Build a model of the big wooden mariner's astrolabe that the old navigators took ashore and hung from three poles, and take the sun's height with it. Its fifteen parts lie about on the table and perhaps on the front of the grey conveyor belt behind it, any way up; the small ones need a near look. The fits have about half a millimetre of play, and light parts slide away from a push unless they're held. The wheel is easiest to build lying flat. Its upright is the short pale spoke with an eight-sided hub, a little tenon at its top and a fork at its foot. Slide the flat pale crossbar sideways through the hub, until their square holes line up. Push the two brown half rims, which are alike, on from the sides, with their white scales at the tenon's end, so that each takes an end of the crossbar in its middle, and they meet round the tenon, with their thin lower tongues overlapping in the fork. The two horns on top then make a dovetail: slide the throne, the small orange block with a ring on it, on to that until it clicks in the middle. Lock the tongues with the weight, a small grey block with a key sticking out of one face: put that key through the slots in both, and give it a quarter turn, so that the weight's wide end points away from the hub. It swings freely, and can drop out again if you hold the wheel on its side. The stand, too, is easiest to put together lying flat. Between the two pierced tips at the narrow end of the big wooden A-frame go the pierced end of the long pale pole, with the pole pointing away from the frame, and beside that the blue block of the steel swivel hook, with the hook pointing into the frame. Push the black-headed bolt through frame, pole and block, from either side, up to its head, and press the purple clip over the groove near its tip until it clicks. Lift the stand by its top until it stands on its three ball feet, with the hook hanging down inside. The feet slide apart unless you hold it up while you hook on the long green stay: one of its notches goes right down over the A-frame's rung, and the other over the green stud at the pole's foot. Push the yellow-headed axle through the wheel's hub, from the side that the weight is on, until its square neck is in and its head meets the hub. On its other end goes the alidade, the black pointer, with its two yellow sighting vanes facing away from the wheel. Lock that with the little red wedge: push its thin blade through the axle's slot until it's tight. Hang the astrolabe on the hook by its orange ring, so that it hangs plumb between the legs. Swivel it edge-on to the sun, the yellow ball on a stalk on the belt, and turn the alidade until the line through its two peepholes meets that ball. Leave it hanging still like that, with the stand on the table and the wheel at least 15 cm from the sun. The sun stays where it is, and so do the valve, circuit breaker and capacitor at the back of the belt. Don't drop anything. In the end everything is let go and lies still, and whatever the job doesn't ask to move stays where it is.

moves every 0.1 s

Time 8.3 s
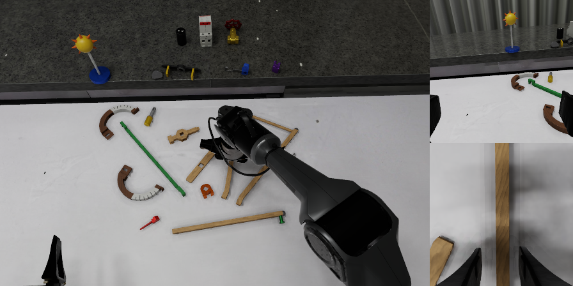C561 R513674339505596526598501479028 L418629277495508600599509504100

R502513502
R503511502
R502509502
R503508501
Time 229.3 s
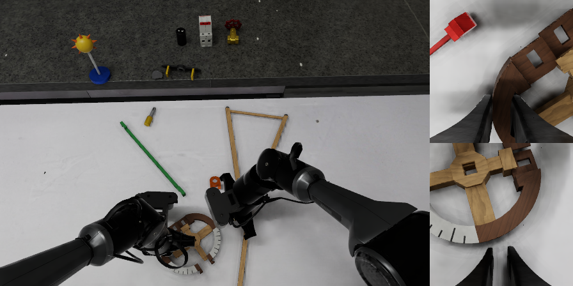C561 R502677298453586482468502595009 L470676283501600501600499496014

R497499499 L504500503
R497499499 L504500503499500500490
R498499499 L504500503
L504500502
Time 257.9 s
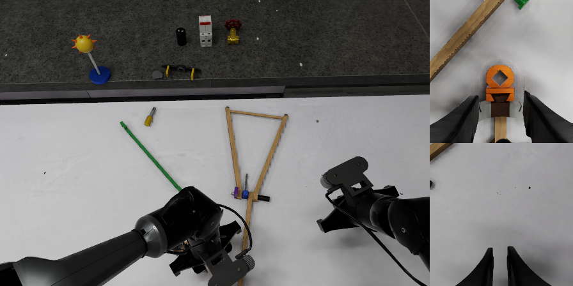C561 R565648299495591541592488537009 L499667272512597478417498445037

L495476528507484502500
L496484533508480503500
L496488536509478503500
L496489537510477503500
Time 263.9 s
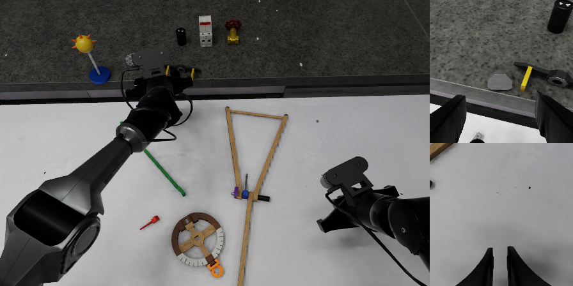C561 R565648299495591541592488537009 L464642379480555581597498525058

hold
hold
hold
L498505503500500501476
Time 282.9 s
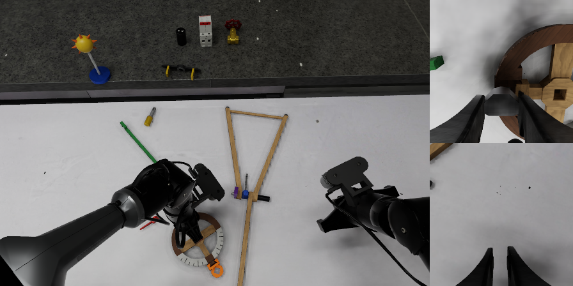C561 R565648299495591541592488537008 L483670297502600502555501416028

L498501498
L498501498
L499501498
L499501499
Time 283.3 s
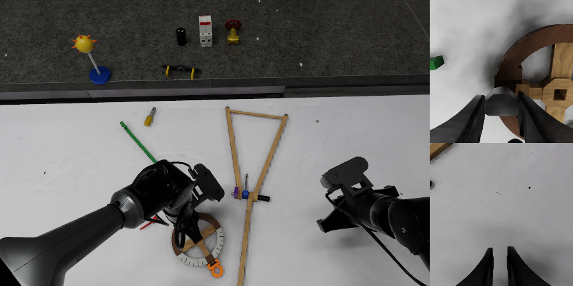C561 R565648299495591541592488537008 L483670297503600503555501416028

L499502499
L499502499
L499502499
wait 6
L499500499
hold
L499499499
L499498499
L499498499
L498498498
L498498498
L498498498
L499498499
L502495502
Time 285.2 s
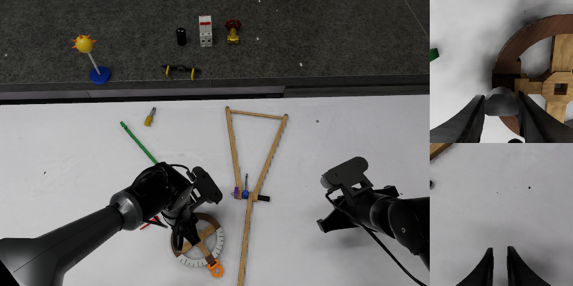C561 R565648299495591541592488537008 L482671296502600502555500416028

L503495502
L503495502
L502495502
L502495502
L502496502
L502496502
L502496503
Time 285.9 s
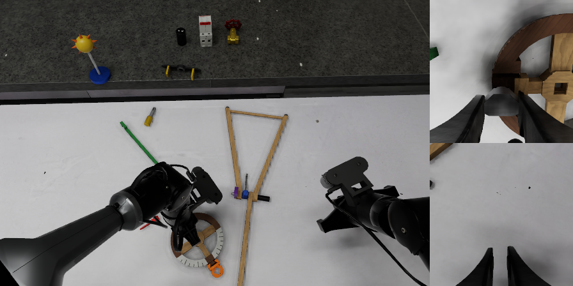C561 R565648299495591541592488537008 L481671296501600501555500416028

L502497503
L502497502
L502498502
L501499501
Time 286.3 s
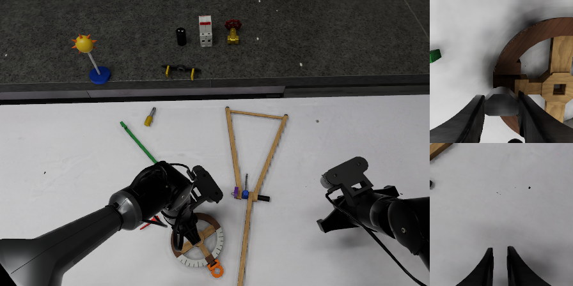C561 R565648299495591541592488537008 L482670296502600502555500416028

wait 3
L500499500
L500497500
L500496500
L500496500
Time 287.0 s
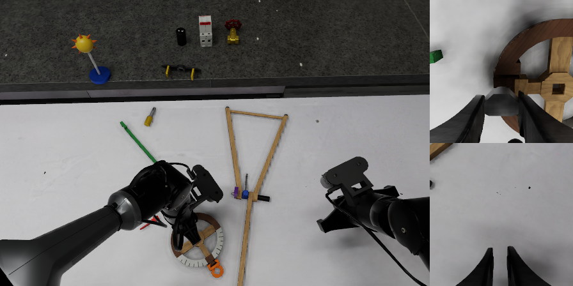C561 R565648299495591541592488537008 L482669296502600502555501416028

L500497500
hold
L499499499
L498499499
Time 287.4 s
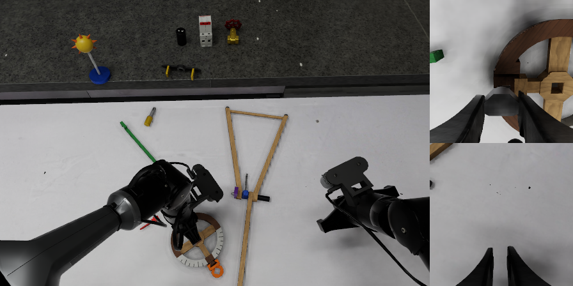C561 R565648299495591541592488537008 L482668296503600502555501416028

L498501499
L498503499
L498504499
L498505498
L499506498
L499507498
L498507498
L498507499
L498507499
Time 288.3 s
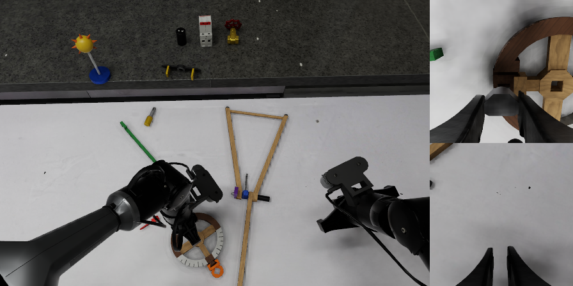C561 R565648299495591541592488537008 L482668296502600502555501416028

L499507499
L499508499
L499508499
L499507499
L499507499
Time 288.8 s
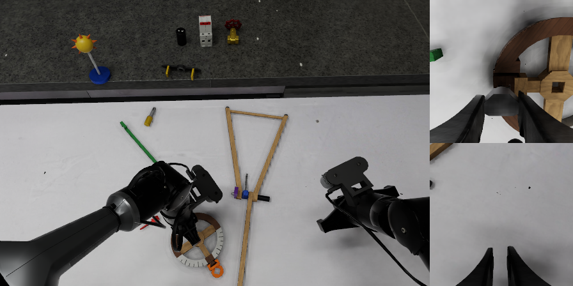C561 R565648299495591541592488537008 L482669296503600503555501416028

L499507499
L499507499
L499506499
L499503499
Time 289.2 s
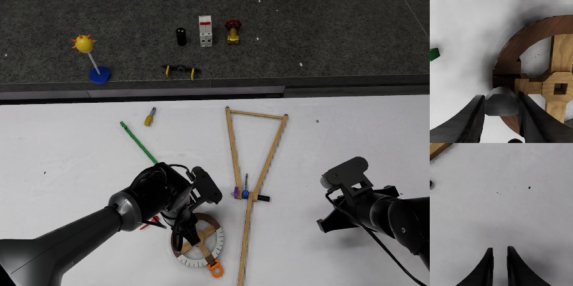C561 R565648299495591541592488537008 L481670296502600502555501416028

L500502500
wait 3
L501500501
hold
L502500501
L502500501
L502500502
L502500502
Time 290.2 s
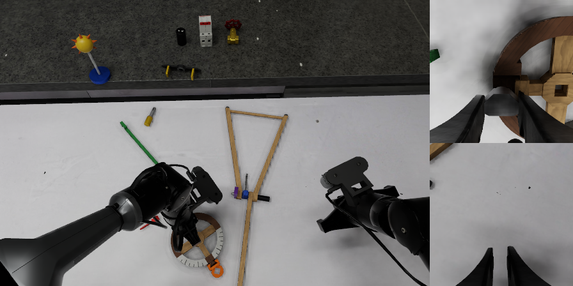C561 R565648299495591541592488537008 L482671296502600502555501416028

L502500501
hold
hold
L501498501
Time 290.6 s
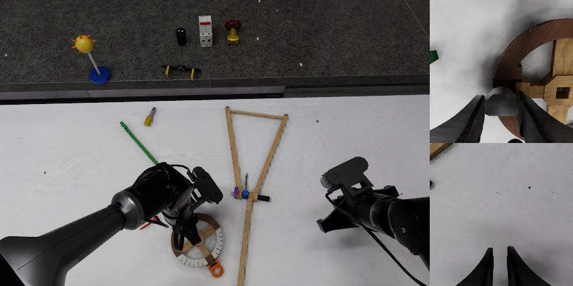C561 R565648299495591541592488537008 L482672296502600502555500416028

L501497501
L501498501
L501498501
L501498501
hold
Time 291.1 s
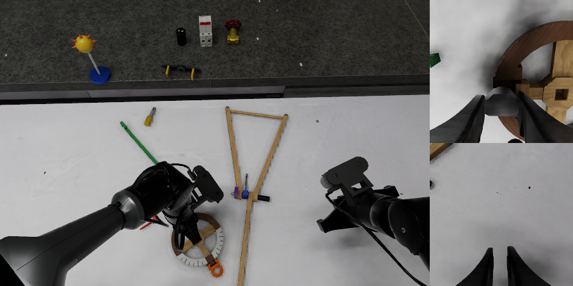C561 R565648299495591541592488537008 L482671297502600502555501416028

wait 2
L499500500
L500500500
L500501499
L500502500
L500503500
L499504499
L499504499
L499505499
L499506499
L499506499
L499506499
L498506499
L499506498
L499505498
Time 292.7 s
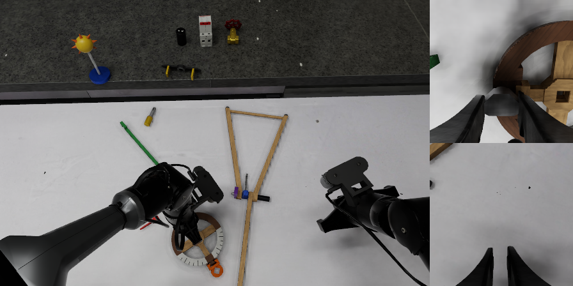C561 R565648299495591541592488537008 L482672297502600502555501416028

L499503499
hold
hold
L499501499499503500490
L499500499500506500490
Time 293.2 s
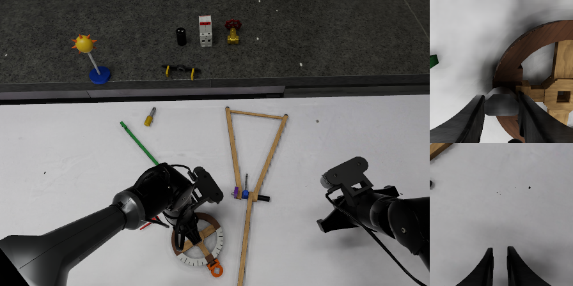C561 R565648299495591541592488537008 L482672297502600502554501416028

L499500499500512500490
L499501500500517500490
L499501500500522500490
L499500500500524500490
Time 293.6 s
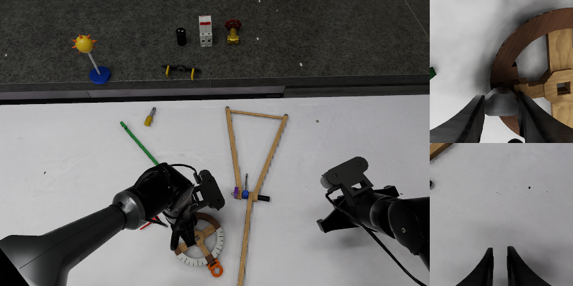C561 R565648299495591541592488537008 L483672297503600502536501407028

L498501499499524501490
L498501499499524501490
L498501500499524501490
L498501500499524501490
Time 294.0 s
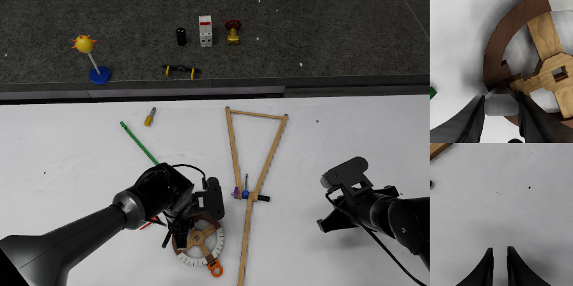C561 R565648299495591541592488537008 L483672297504600502509502400028

L498500500499524501490
L497500501499524501490
L497501501499524501490
L497501501499524501490
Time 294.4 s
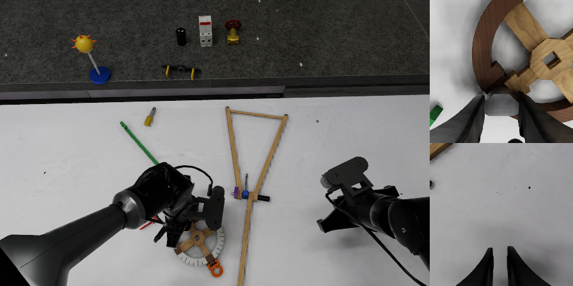C561 R565648299495591541592488537008 L484672297505600502481503402028

L496500501499524501490
L496501501499524502490
L496501501499524502490
L496501501498524502490
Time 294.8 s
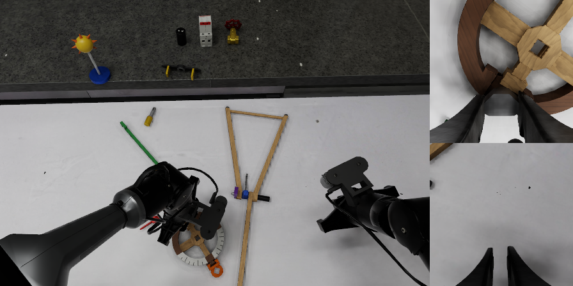C561 R565648299495591541592488537008 L484672297505600501455503411028

L496501501499524502490
L496501501499524502490
L496501501499524502490
L496501502499524502490
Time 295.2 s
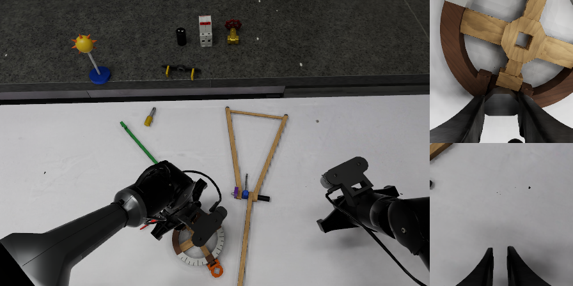C561 R565648299495591541592488537008 L484672297505600500432503426028

L495501502499522502490
L495501502499520502490
L495501502499514502490
L495501502499510502490
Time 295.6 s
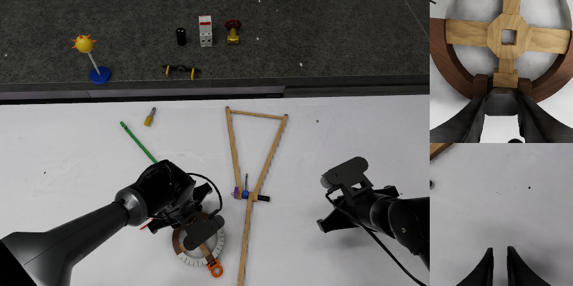C561 R565648299495591541592488537008 L484672297504600499419503442028

L495501502499505502490
L495501501499502502490
L495501501
L495501502
L495501502
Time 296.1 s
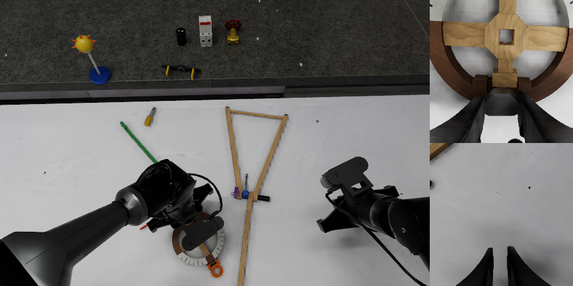C561 R565648299495591541592488537008 L484672297504600499417503444028

L495501501
L496500500
L497500500
L498500499
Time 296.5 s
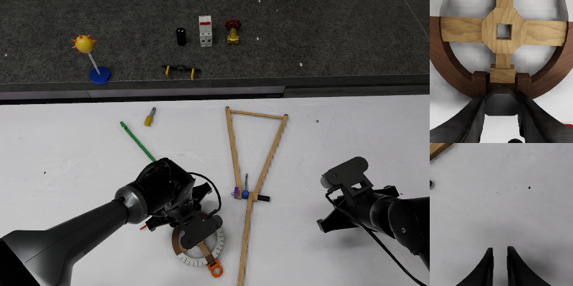C561 R565648299495591541592488537008 L483672297503600499417502444028

hold
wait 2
L500500499499500500514
L500500499499500500511
L500500499499500500508
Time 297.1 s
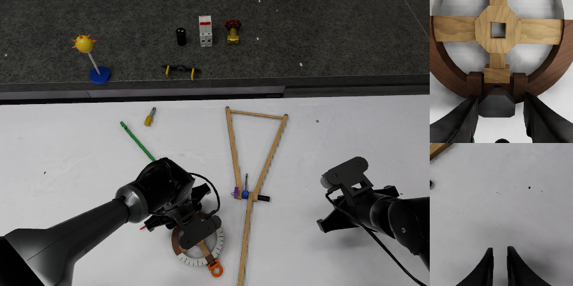C561 R565648299495591541592488537008 L482673297502600497417500444038

L502498501
L503497501
L503497501
L502490501
L502482501
L501472505503498499500
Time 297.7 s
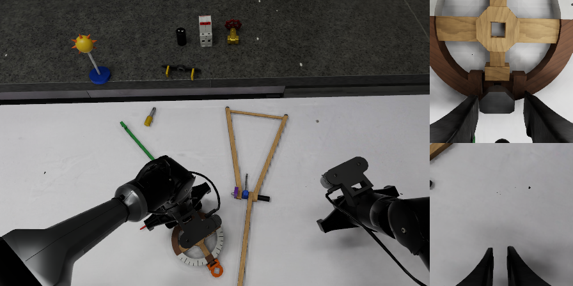C561 R565648299495591541592488537008 L482671297502600497417500444038

L501464508504495498500
L501468515507488497500
L501475521508482496500
L501481525509478495500
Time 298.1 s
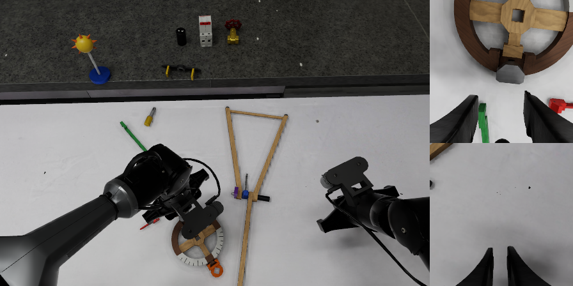C561 R565648299495591541592488537008 L483662301504600503424505435038

L501482528510477494500
L503482530511477493500
L504481532511477492500
L504480533511477491540
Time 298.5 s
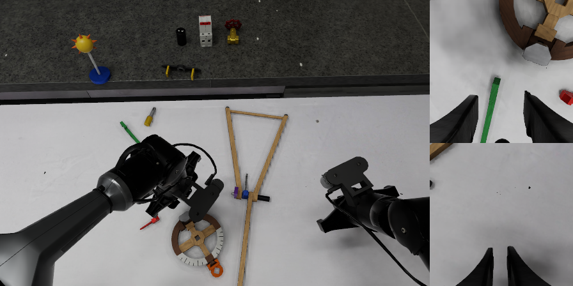C561 R565648299495591541592488537008 L482659309506599512443513419046

L504480533511477491540
L504480534512477491540
L504481534512477490527
L504481535512477489514
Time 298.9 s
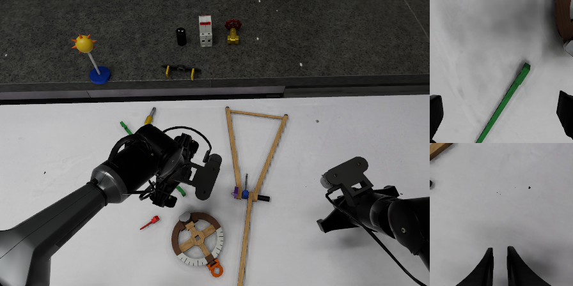C561 R565648299495591541592488537008 L482654318508597522467524409097

L504482536511477489500
L504482536511478488500
L504482537512478488500
L504481537512478488500
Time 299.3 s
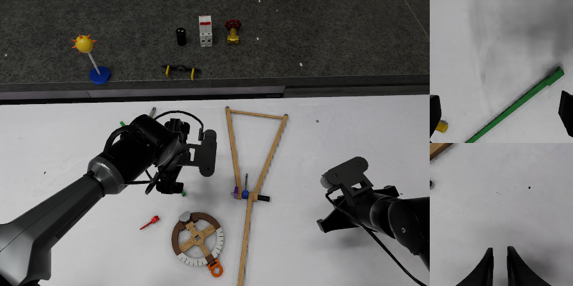C561 R565648299495591541592488537008 L481651326510595531493532405099

L505480538512479487500
L504479538512479486500
L504478538513479485500
L504477539513479485500
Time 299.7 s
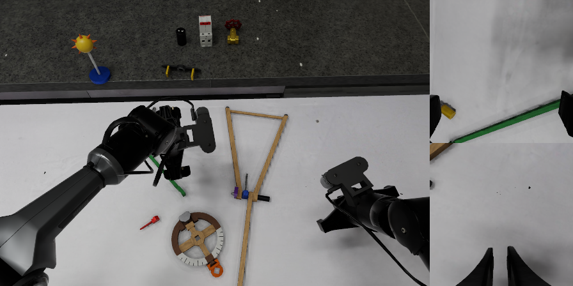C561 R565648299495591541592488537008 L480649335510591540520537409099

L504477540513480485500
L504476540513480484500
L504476540514481484500
L504475540514481483500
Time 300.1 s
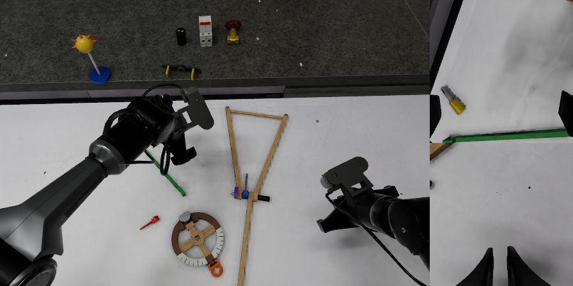C561 R565648299495591541592488537008 L479647344510587548545539420099

L504474540514481482500
L504473541514482482500
L504472541515482481500
L504472541515483481500
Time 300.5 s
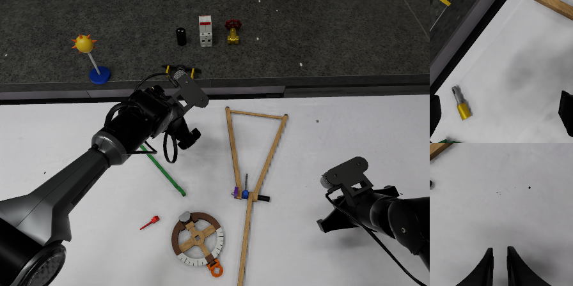C561 R565648299495591541592488537008 L478647353510583555567535435099

L503471541515483481500
L503470541515483480500
L503470541516484480500
L503470541516485479500
